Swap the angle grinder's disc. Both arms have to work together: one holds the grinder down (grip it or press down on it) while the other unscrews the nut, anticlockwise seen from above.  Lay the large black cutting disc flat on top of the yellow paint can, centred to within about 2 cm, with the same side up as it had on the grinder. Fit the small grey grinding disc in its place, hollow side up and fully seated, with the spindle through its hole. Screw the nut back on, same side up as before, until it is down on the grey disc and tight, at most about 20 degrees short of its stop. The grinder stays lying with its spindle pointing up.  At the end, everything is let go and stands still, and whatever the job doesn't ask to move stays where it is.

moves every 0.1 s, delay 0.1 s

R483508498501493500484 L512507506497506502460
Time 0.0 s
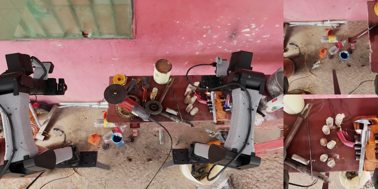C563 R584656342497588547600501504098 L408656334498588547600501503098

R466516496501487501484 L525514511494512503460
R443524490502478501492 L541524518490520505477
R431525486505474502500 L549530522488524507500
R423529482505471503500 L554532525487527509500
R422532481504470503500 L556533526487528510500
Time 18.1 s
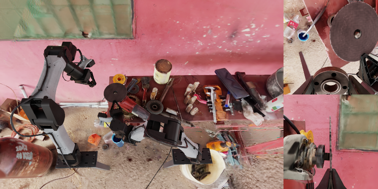C563 R468705340474507596496400506002 L440683356541591502588461471039

R502477499501500506499
R502477499501500506499
R502481499501500505499
R502490499
hold
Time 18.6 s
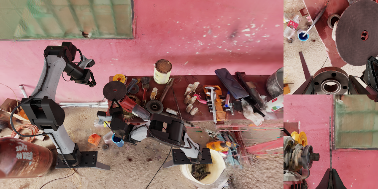C563 R468698340473504596501400505002 L440683356541591502588461471039

R501503499
R501503499
R501502500
R501502500
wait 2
R513494509
R526487519
R543479532
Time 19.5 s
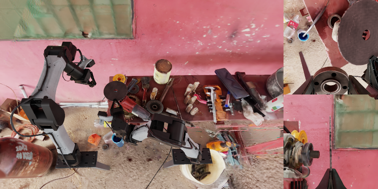C563 R472699342474505596499400505002 L440683356541591502588461471039

R552472540501499501499
R558477543501497501499
R558483542501495499499
R557491541501493498499
R555495541502492497499
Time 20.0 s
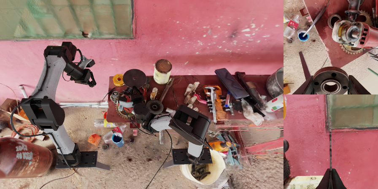C563 R501690360478504597503400505002 L440683356541591502588461471039

R553498540502491497499
R552501539502491496499
R550503538502490496499
R548504537502489496499
R540507530502489496499
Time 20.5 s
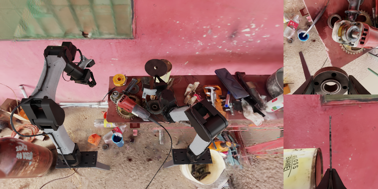C563 R532689378479502598503400503002 L440683356541591502588461471039

R531512524501489496499
R511517512499490496499
R497519505497491495499
R491512501498493496499
R492511501499495497499
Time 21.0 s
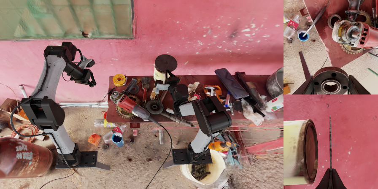C563 R541690384472500596503400501002 L440683356541591502588461471039

R494510502499497497499
R496511502498498497499
R497509502498499497499
R498505502
R499503503
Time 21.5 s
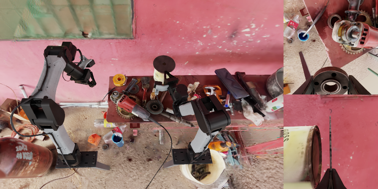C563 R540692383470502595500400502002 L440683356541591502588461471039

R500501503
R500498502
R500496502
R499495502
R499496502
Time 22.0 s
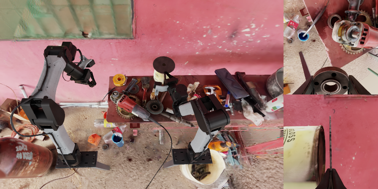C563 R540693384469503595500400503002 L440683356541591502588461471039

R500497501
R501498500
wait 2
R500503500
R500506501501500500499
R499511501
R499516500
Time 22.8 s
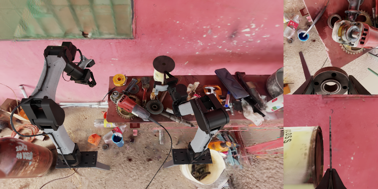C563 R540694384469502595500400502002 L440683356541591502588461471039

R500514500
R501511499500500500499
R501507499
R501506499
R501505498500500499517
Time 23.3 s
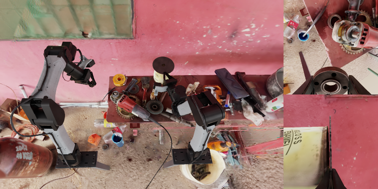C563 R539697385469501595500400501002 L440683356541591502588461471039

R500504498500500499517
R500505498499500499512
R501506498
R501506498
R501506498
R503505493
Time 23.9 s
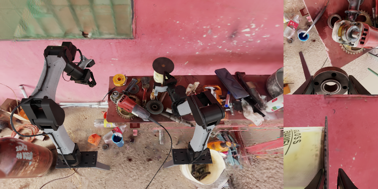C563 R539696385469500595500400500017 L440683356541591502588461471039

R505504487498500500500
R508502477494498500513
R510496471492497500513
R508488464489495501506
R506488461487494502500
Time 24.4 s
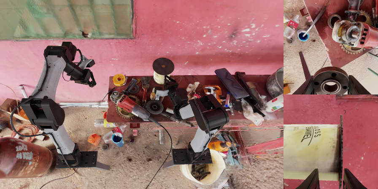C563 R542700376468514594496401513030 L440683356541591502588461471039

R500491457485493503500
R495493456484493503500
R491497455483493502500
R487498454484493502500
R485500453483493501500
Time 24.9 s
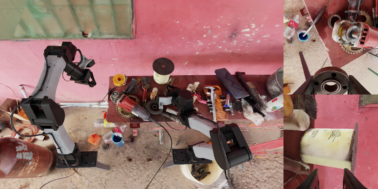C563 R541701359462540583491409540030 L440683356541591502588461471039

R485501452482494500500
R486501453483495498500
R486496457485496498500
R489500462490499498500
R491508465492501499500
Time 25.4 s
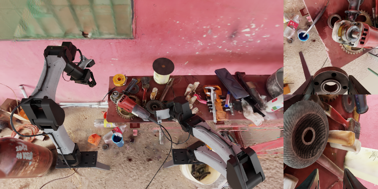C563 R535709336457567561478427565030 L440683356541591502588461471039

R496516472496503500500
R503526475497504500500
R507523483498505499500
R506511492499505500500
R504501499500505501500
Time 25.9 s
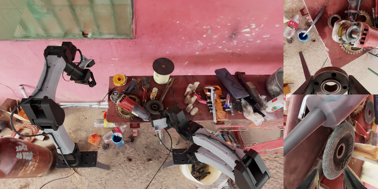C563 R533715327458570558476430568030 L440683356541591502588461471039

R504500499500503501500
R503500498
R502500498
R502502498
R502503498
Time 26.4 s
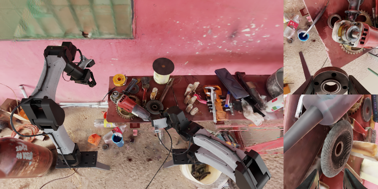C563 R533715327459569559478430568030 L440683356541591502588461471039

R502503498
hold
hold
hold
hold
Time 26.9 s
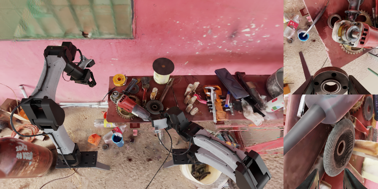C563 R533715327459569559479430568030 L440683356541591502588461471039

R498504503
R496509507
R495514510
R496519511
R497519510499500497500
R497515511
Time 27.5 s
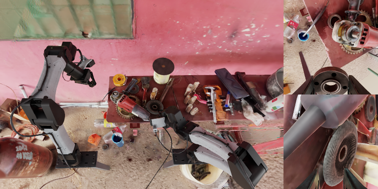C563 R531720330459569559479430568030 L440683356541591502588461471039

R498511509
R499508508
R499504506
R500502504
R500500504501499500494
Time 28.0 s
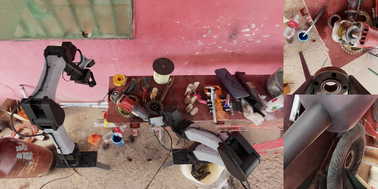C563 R530723332460571559478431569030 L440683356541591502588461471039

R500500504501499500494
R500500504
R501501503
R500500502
R501500502
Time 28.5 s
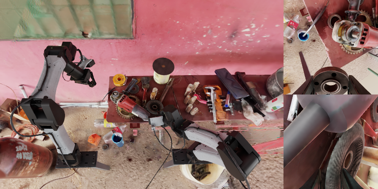C563 R530723332459570559478430568025 L440683356541591502588461471039

R501500502501500499476
R501500502501501499476
R501501501500501499486
R501501501500501499486
R501501501500501499486
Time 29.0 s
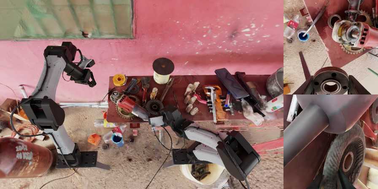C563 R530723333459570559478430568015 L440683356541591502588461471039

R502497501502501500490
R502492500503501501490
R503484499506502502490
R503475498509502504490
R500464499513502507490
R496457498515502508490
R487453499517503507490
R481451502519504506490
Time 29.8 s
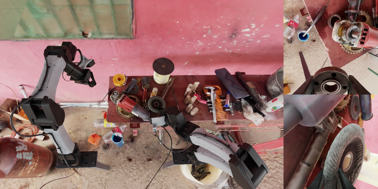C563 R530711332458558570482419556015 L440683356541591502588461471039

R469452507519507505490
R458447513520510506490
R450454516519511507490
R449464516518513507490
R448473515517514507490
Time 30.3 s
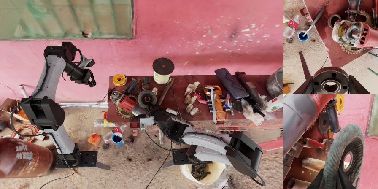C563 R512701335461540583484408536015 L440683356541591502588461471039

R446477514516514507490
R442477514515514508490
R439478513515514508490
R437481512514513508490
R437485510512512507490
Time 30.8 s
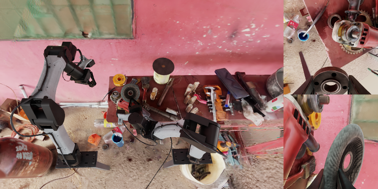C563 R486699342472521594494402520015 L440683356541591502588461471039

R447492508509510506490
R455496505507508506490
R470498501505505505490
R480498499503503504490
R488493497502501504490
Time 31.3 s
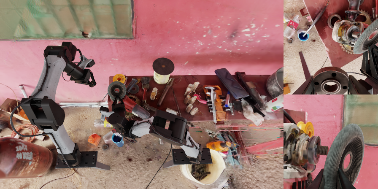C563 R471704346481513597496401512015 L440683356541591502588461471039

R489487496502500505490
R490485496502499506490
R489485496501499506490
R490487495501499505490
R490487495501499505490
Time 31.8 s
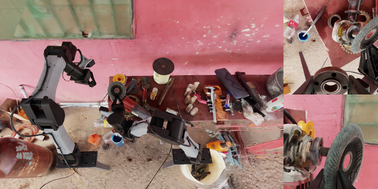C563 R470703347482512598497401511015 L440683356541591502588461471039

R492490496501499504490
R495493498500499503490
R498496500
R499497500
R499497500
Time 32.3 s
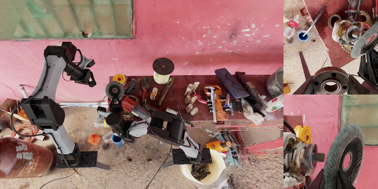C563 R468701346481511598499401511015 L440683356541591502588461471039

R499497500
R500498500
hold
hold
hold
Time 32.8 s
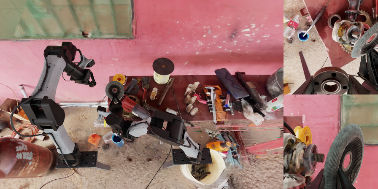C563 R468701346481511598500401511015 L440683356541591502588461471039

R500498500
R500498500
R500498500
R500498500
R499498500497500500490
R497498500494500500490
R496492500490501504490
R494483501488502509490
R494479501485503513490
R494479502483504514490
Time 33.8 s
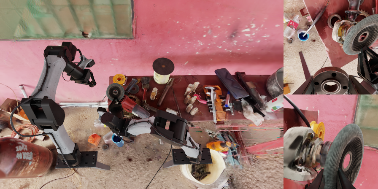C563 R469705345484529595488404527015 L440683356541591502588461471039

R494483503481505514490
R493485503479506514490
R495488505479508514490
R495490506479509514490
R495496505484507513490
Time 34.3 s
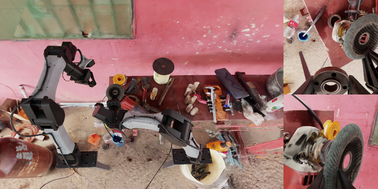C563 R468701343489554584495416553014 L440683356541591502588461471039

R495504504488506510490
R498510503492504505490
R499510504495503503490
R500510506498502501490
R501510506
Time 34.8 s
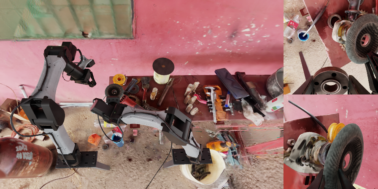C563 R466699343486561578505421562014 L440683356541591502588461471039

R502510507
R502510507
R502509506
R500508504
R499504502
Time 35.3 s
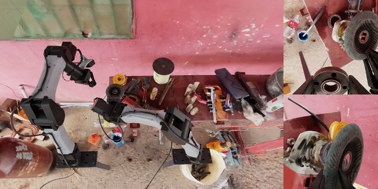C563 R467702344488561578505422562014 L440683356541591502588461471039

hold
R499498501
R499498500
R500499500
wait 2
R502500501500495499490
R503501502500491499490
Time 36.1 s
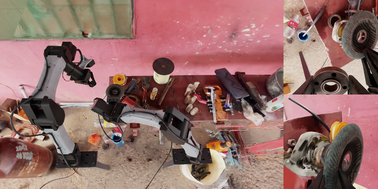C563 R466701345486560579507421561014 L440683356541591502588461471039

R509504501500484497490
R516505498499478494490
R516496496500473494490
R514496495500470494490
R512498492500469494490
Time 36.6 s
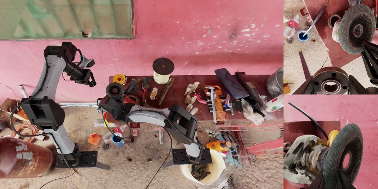C563 R469703349470558576496420560014 L440683356541591502588461471039

R511500490500467494490
R509501488501469494490
R507501488501470495490
R504502486501475497490
R503503486500480498490
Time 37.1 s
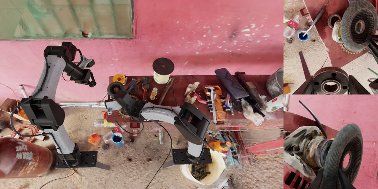C563 R473704350452559565475420554014 L440683356541591502588461471039

R502504485500486498490
R502506485499489499490
R503509486498492499490
R504513487498493498490
R505515487498494498490
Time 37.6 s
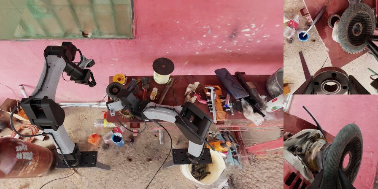C563 R472704350446557562472418551014 L440683356541591502588461471039

R505517487497494498490
R505517488497495497490
R505516488497495496490
R506516488497495496490
R505516488497495496490
R506516488497495496490
R506516488497495496490
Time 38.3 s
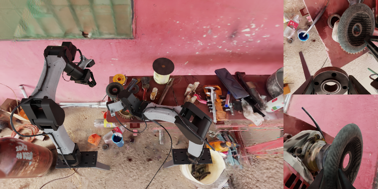C563 R472704350445555563473417549014 L440683356541591502588461471039

R505516488496495496490
R505515489496496496490
R504514490496497496490
R503513493497498497490
R503512495497499497490
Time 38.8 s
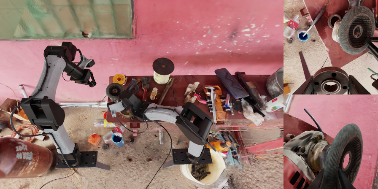C563 R472705349443555561472417549014 L440683356541591502588461471039

R503512496497499497490
R503512496497499497490
R503512496498499497490
R503511496498499497490
R503512497498500497490
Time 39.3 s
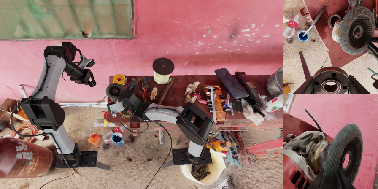C563 R472705348443556560471418549014 L440683356541591502588461471039

R502511497498500498490
R502511497498500498490
R502512497498500497490
R502512497498500497490
R502511497498500497490
R502511497498500497490
R502511497498500498490
R502511497498500498490
R502508498498500497490
R502504498
R501499499
R500494500499500499490
R497484504503502502490
R497479503504502503490
R497479501504502503490
